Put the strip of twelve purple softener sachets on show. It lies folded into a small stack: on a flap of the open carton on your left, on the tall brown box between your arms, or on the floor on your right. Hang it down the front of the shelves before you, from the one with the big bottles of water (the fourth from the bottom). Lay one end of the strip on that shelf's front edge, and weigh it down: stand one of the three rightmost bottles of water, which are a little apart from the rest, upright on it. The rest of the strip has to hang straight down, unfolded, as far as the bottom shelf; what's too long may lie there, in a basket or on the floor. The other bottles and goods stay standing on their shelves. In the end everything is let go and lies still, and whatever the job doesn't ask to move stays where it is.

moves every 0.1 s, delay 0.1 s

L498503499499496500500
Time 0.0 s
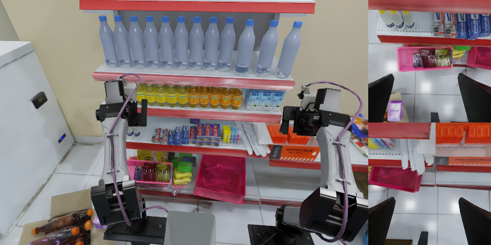C537 R606630412504557582600503493087 L450627422505554584600500494087

L495506497498492500500
L488514493496481500500
L482519490496471499500
L476521487495463499500
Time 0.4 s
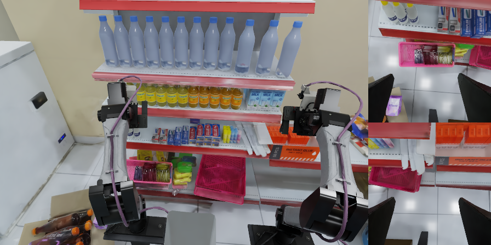C537 R606630412504557582600503493087 L449631421498558582600500503087

L471521486496458499500
L468521485496456498500
L467522485496455498500
L468522486497455497500
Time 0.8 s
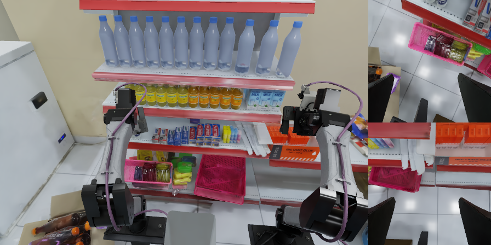C537 R606630412504557582600503493087 L443640416470565570592501539087

L469523487498455497500
L471523486499455497500
L472522486500456497500
L473523486501456496500
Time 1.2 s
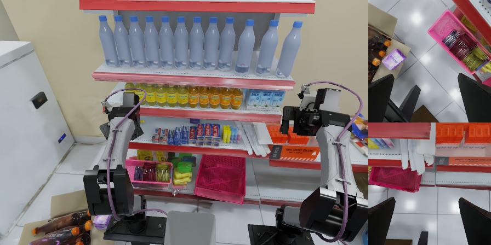C537 R606630412504557582600503493087 L435649411447572546568503573087

L473524486502456496500
L475526486503456496500
L476527486503457495500
R497492500504500500500 L477528486504457495500
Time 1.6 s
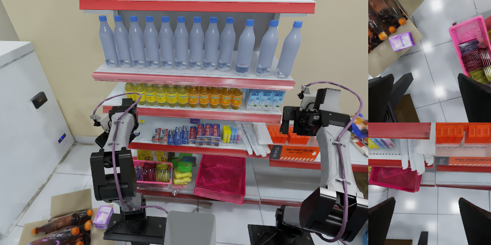C537 R606630412504557582600503493087 L428658406438577517532505595087

R494483501507501499500 L479529485504458495500
R485458502518502498500 L481530484505459495500
R477435502527504496500 L483532484505459494500
R473421500533505496500 L485533484506459493500
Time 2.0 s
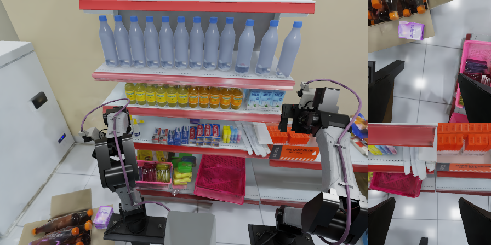C537 R602624414504549587600502495087 L421668400441580491489503599087

R476416498535508497500 L486534485506460492500
R477419502533510498500 L488535485507460492500
R478425505531511498500 L488536486508460492500
R479434511527513499491 L489541487510461492500
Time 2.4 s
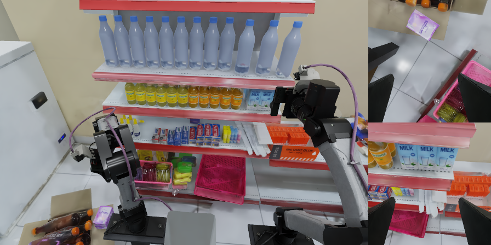C537 R588598415502511599600499498087 L416680394456585472450503586087

R480447517522514498491 L489544487510462492500
R477461526515514497494 L491550487511462491500
R474471531511513496500 L492553487512463491500
R471473533509511496500 L493557487514464491500
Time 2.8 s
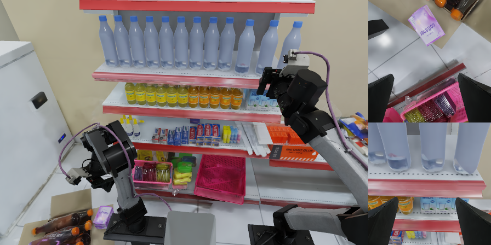C537 R575579423507482598600503493078 L410695389475591467419499559087

R468472532510510495500 L494558487515464491500
R472474526509508495500 L498550490514469492500
R478476519507506496500 L501542492512474493500
R487480511505505497500 L501528497510481495500
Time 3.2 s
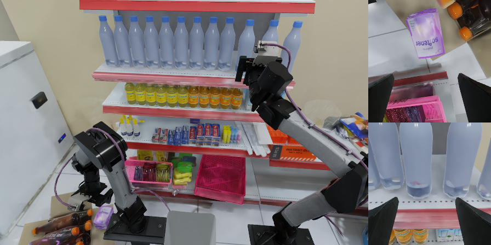C537 R562573437513472595599500486078 L406714384491597476404498526087

R492481506505503498500 L501519498507486496500
R497485500504502499500 L502510500504492497500
R499488497 L502505501503495498500
R500489496 L501503501502497498500
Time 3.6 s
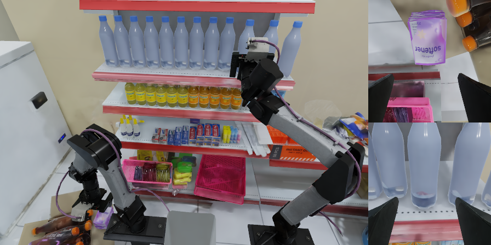C537 R559571440516469594599498483078 L407719383497598481401500514087

R500490497 L500502501501497499500
R499490497 L500502501
R499490497
R499492497
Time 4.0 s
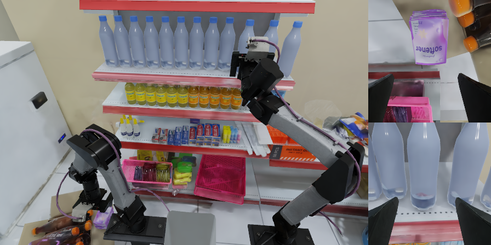C537 R559570440516468594598498483078 L407720383498598482401500512087

R500496499
hold
hold
hold
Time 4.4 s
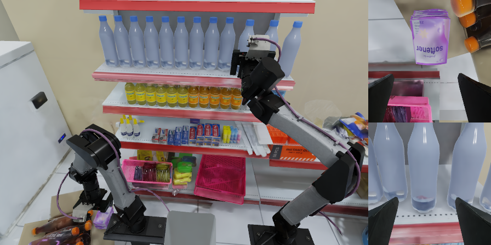C537 R559568439516467593598499483078 L407720383499598482401501511087

L498499500499506500500
L498499499499511500500
L495499498496527501500
L493498498494540503500
L492498496491550504500
L493497495490555505500
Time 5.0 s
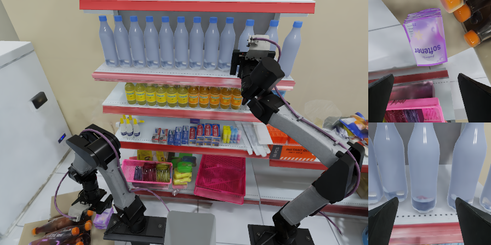C537 R559568439516467593598499483078 L406721383493598482405500533087

L495497495489558506500
L499497493489559507500
L500495492489559508500
L499493492490560509500
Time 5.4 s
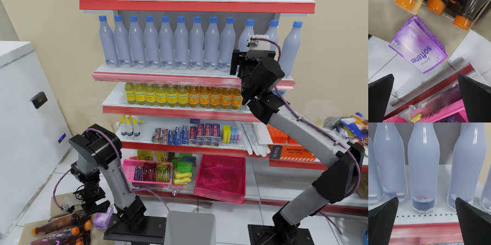C537 R559568439516467593598499483078 L404721384477596485435496576087

L499493493491560509500
L501493493491560509500
L503494495493560509500
L503495497495560509500
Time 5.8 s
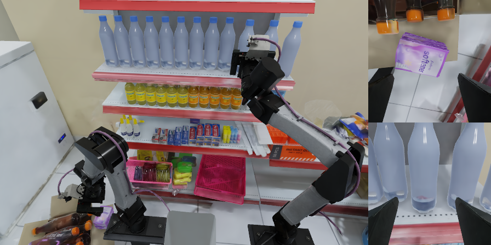C537 R559568439516467593598499483078 L403721383461592499486495599087

L504496497497560509500
L504496498498560509500
L505496500500561509500
L505495503503562509500
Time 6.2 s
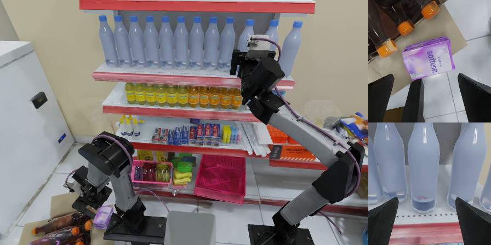C537 R559568439516467593598499483078 L403720380458588520539498592087

L505495505506563509500
L504493508508564509500
L505493509510565509500
L499491512513565510500
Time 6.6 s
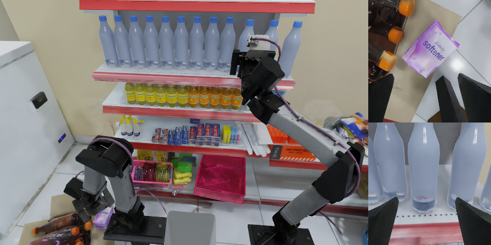C537 R559568439516467593598499483078 L407721377475587542580494559087

L489488514516558513500
L485487514516551514500
L485488513514539514500
L484490512512529513500
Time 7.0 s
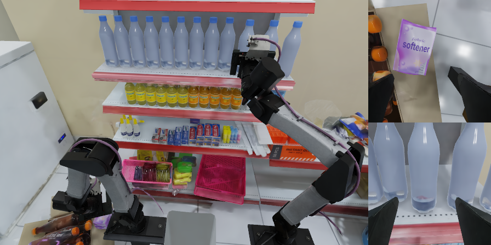C537 R559568439516467593598499483078 L409721377503582557599489512087

L486491510509518511500
L489493508507511508500
L491493507505506506500
L492494507504504504500
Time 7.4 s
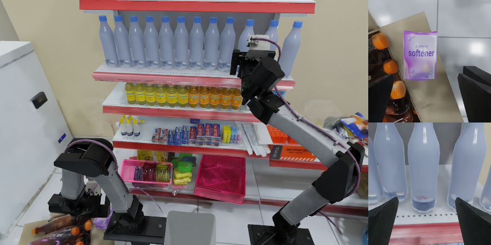C537 R559568439516467593598499483078 L407720378507579561600496494087

L492494506504503503500
L493494506504503503500
L494495505503502502500
L498497503
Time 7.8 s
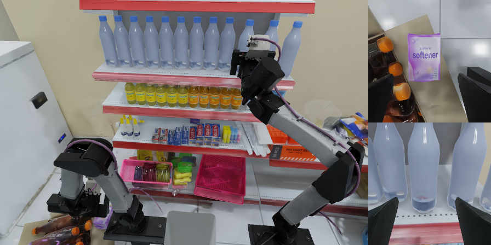C537 R559568439516467593598499483078 L406719379507578563600498491087

L499498502
hold
hold
hold
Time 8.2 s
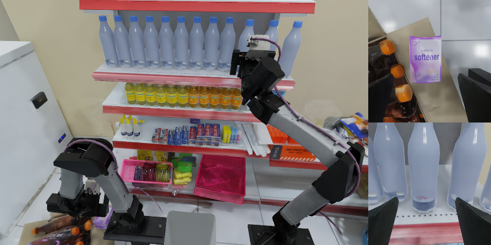C537 R559568439516467593598499483078 L406719380507577564600499491087

R500497509 L499508500500500501489
R500494519501500500500 L500517500500500501489
R499494534502500499500 L503525500500500500493
R500496546 L508528499
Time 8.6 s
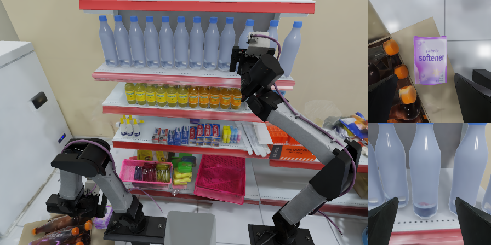C537 R558566442517465592598500482078 L403722380505577564600502491077

R501499547501499498500 L513526499499500497500
R503501543 L515523498499500496500
R504501535 L515517498499500496500
R504500530 L514513498499500497500
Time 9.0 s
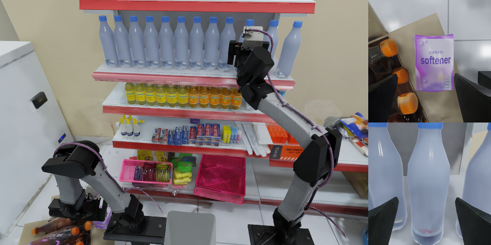C537 R559565457517464592598499481078 L402729380504577564600502491076

R502502522 L512508498
R502503517 L513506498
R501504510 L513505498499500497500
R501504506 L513505498499500497500
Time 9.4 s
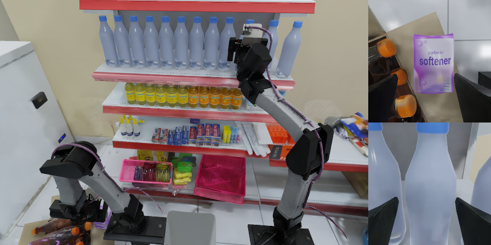C537 R560564464516463592598499482078 L403730380504577564600502491076

R501504504 L513505498499500497500
R502504504 L512505498499500497500
R502505504 L510504498
R502506505 L505502499
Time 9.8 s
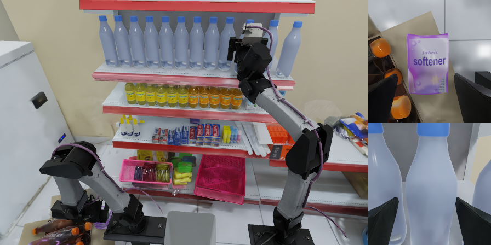C537 R560564464515463592599499483078 L405731380506577564600500491076

R502505504 L502501499
R501504503
hold
hold
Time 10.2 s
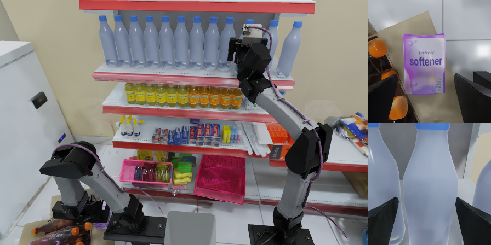C537 R560565465516464592599499483078 L406731380506577564600500491076

hold
R500501500499500500460 L499503500
R500501500499500500460 L498505500
R499500500500500500460 L499504499
R499500500500500500460 L498501499
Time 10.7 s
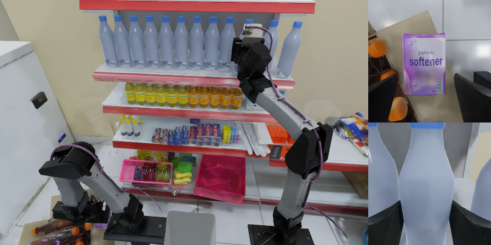C537 R561565465516465592598499483054 L406732380506577564600500491076

R499500500500500500460 L497500500
R499500500500500500460 L497500500
R499500500500500500460 L497500500
L497499500
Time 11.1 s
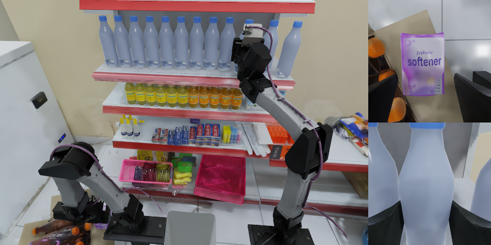C537 R561565465516465592598499483053 L406732379507577563600499491076

L497499500
L496499500
L497499501
L497499501
L496499500
L496499500
L497499501
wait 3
L500500500500500500476
